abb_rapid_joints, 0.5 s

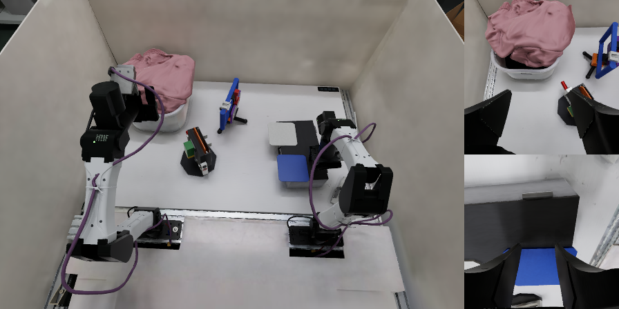R joints 1 88 67 -70 12 89, 257 -302 109, -2 -21 -98, -100 -3 3, 48. L joints 0 59 83 -45 -1 1, 298 313 390, 94 2 -35, 2 -100 -1, 85. Camera -200 26 988, 49 0 -87, 4 -100 2
T_ROB_R: MoveAbsJ [0.7,88.3,66.7,-69.5,12.1,89.0], vmax, fine, tool0;
T_ROB_R: g_MoveTo 47.7;
T_ROB_L: MoveAbsJ [0.1,59.1,82.7,-44.6,-0.9,0.5], vmax, fine, tool0;
T_ROB_L: g_MoveTo 85.1;

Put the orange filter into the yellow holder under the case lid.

T_ROB_R: MoveAbsJ [8.5,85.1,78.8,-79.6,15.5,88.1], vmax, fine, tool0;
T_ROB_R: g_MoveTo 47.4;
T_ROB_L: g_MoveTo 84.6;
